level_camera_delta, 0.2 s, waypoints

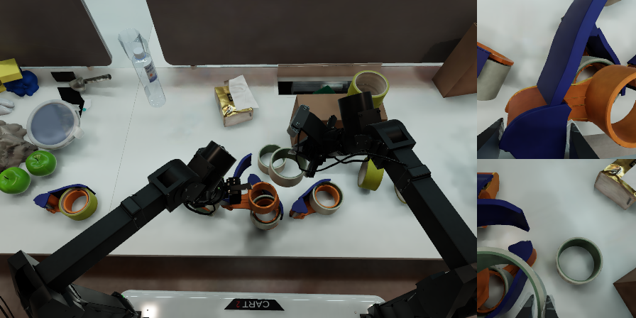R 121 634 372, -61 73 31, 46 1 89, 8. L -52 687 278, 24 93 28, 97 -25 -1, 41. Camera 852, -2 88 48, 100 3 0

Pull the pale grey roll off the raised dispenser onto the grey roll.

R504493556501530502492 L500500500500500500459
